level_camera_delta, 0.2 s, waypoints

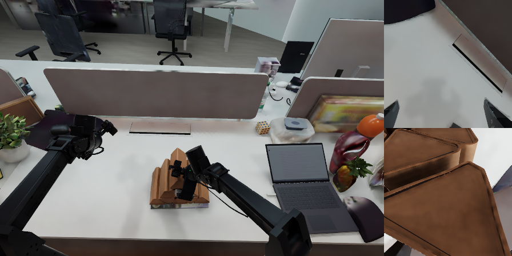R -23 701 423, -47 75 47, -86 -51 -4, 61. L -349 612 516, -10 69 71, 70 -46 55, 87. Camera 878, 2 72 69, 100 -3 0

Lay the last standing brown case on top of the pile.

R499511499499499504481 L500500500500500500501
